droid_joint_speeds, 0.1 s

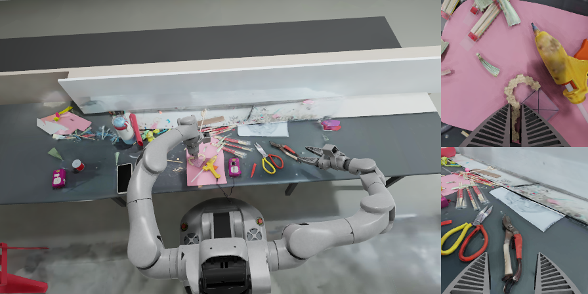R joints 38 -85 -155 -67 76 23 50, 527 -465 86, 58 55 -60, 69 -72 1, 69. L joints -28 11 130 -59 -60 45 -50, 586 116 23, 0 0 -100, -97 -24 0, 12. Camera -81 0 1358, 47 -2 -88, -7 -100 -2

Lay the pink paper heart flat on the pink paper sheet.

[0.00, 0.00, 0.00, 0.00, 0.00, 0.00, 0.00, 0.42, 0.00, -0.01, 0.00, -0.03, -0.01, 0.01, 0.01, 0.78]
